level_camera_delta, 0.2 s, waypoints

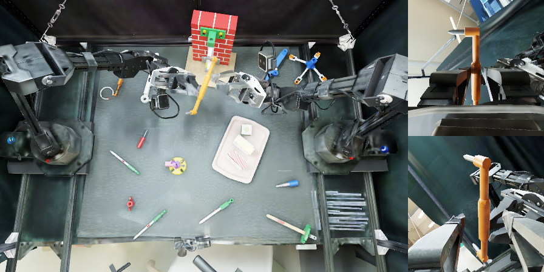R 38 580 281, -87 -49 1, -32 60 73, 39. L -9 599 261, 71 -28 -64, 60 72 35, 14. Camera 877, 1 97 23, 100 -1 0

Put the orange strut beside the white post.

R484492500501500500501 L500496500500500499486
